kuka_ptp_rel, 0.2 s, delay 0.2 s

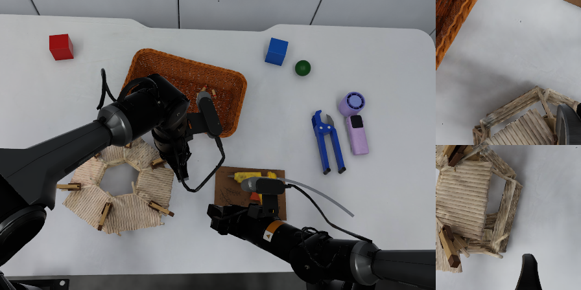R joints 63 79 -14 40 -20 22, 165 -63 131, 48 55 -68, 11 -81 -58, 50. L joints -45 108 -82 0 60 30, 277 35 161, 5 -5 -100, -95 -30 -3, 6. Camera 3 7 862, 38 -8 -92, -2 -100 7

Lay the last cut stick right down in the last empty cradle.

L: PTP_REL {A1 -0.17, A2 0.05, A3 -0.06, A4 -0.03, A5 -0.01, A6 -0.14}
L: GRIP(0.0)
